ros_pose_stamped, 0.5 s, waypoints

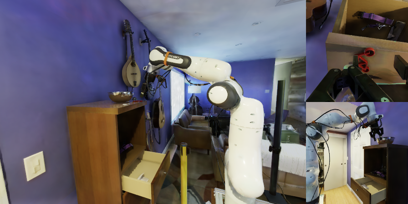R 566 -168 645, 43 7 -90, -22 98 -3, 59. Camera 121 604 702, 43 -90 -12, -90 -42 -4
pose: {position: {x: 0.5663, y: -0.1679, z: 0.6453}, orientation: {x: -0.109, y: 0.969, z: 0.010, w: 0.222}}
gripper: {position: 0.0587}

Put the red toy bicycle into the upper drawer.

pose: {position: {x: 0.5989, y: -0.1787, z: 0.6463}, orientation: {x: -0.060, y: 0.976, z: 0.010, w: 0.208}}
gripper: {position: 0.0592}
